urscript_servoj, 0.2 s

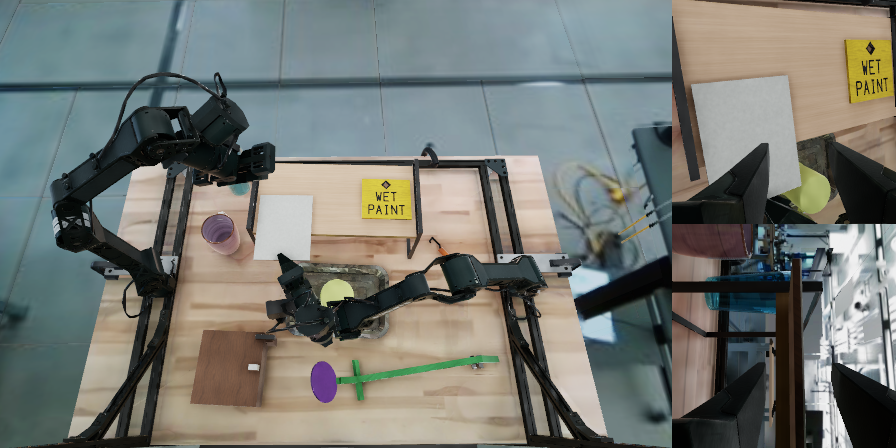R joints 16 144 98 42 75 -88, 19 124 151, 86 50 0, 0 0 100, 34. L joints 23 87 107 -81 -1 -62, 135 161 330, 22 -45 -86, -11 -89 44, 32. Camera -300 -7 1038, 42 1 -91, 0 -100 -1
servoj([0.2787, 2.5133, 1.7176, 0.7259, 1.3005, -1.5293]) # right
rq_move(147) # right
servoj([0.4069, 1.5158, 1.8695, -1.4191, -0.0159, -1.0869]) # left
rq_move(154) # left

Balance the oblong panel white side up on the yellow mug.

servoj([0.2575, 2.5244, 1.7370, 0.7302, 1.2777, -1.5418]) # right
rq_move(144) # right
rq_move(155) # left
